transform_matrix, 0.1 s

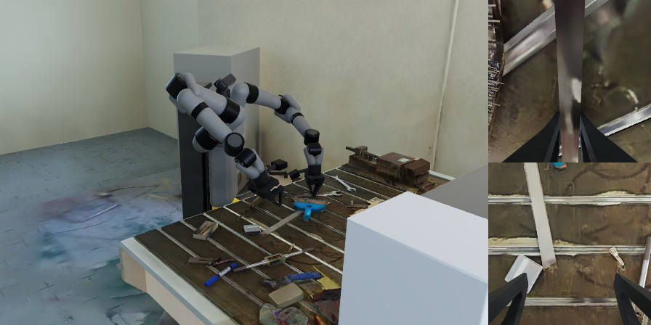R 293 -380 155, 31 39 -87, 77 -64 -1, 74. L 418 34 12, 1 0 -100, -29 96 -1, 16. Base. Camera 492 -1821 822, -19 92 -34, 98 20 0
right matrix: 0.556 0.770 0.312 0.293 0.665 -0.638 0.388 -0.380 0.498 -0.008 -0.867 0.155; gripper: 0.074
left matrix: -0.957 -0.291 0.008 0.418 -0.291 0.957 -0.003 0.034 -0.007 -0.005 -1.000 0.012; gripper: 0.016
base: 0.000 0.000 0.000

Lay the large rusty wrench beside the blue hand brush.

right matrix: 0.556 0.771 0.310 0.293 0.666 -0.636 0.388 -0.380 0.497 -0.009 -0.868 0.155; gripper: 0.075
left matrix: -0.957 -0.291 0.008 0.418 -0.291 0.957 0.001 0.034 -0.008 -0.001 -1.000 0.014; gripper: 0.000
base: 0.000 0.000 -0.001
